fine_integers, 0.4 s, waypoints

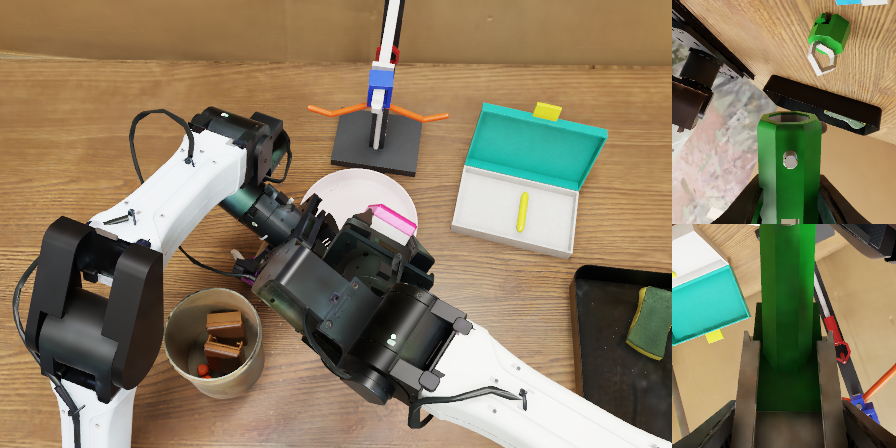R 298 -64 269, 85 -21 -48, 39 87 31, 48. L 295 -20 154, -43 -76 -49, 89 -27 -36, 24. Camera -2 -2 867, 46 -1 -89, 1 -100 1
29834,-6421,26916,6172,19827,674,4800,29485,-1955,15442,18201,16729,-13769,2406

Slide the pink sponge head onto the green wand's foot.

30491,-6262,25488,6186,19886,614,4524,29484,-1970,15467,18179,16715,-13790,0
